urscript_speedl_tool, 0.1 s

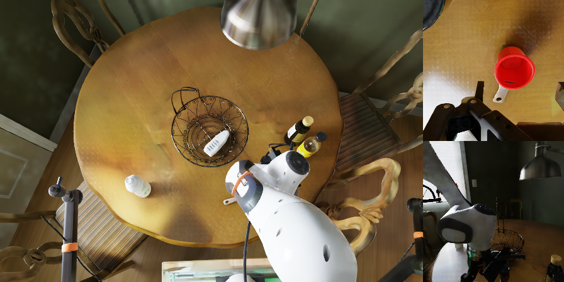R 139 933 118, -22 97 -10, 45 1 -89, 80. Camera 1004, 0 94 33, 100 0 0

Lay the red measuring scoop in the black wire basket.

speedl(in_tool([0.003, -0.003, 0.067, 0.00, 0.00, 0.00]), a=5)
rq_move(22)
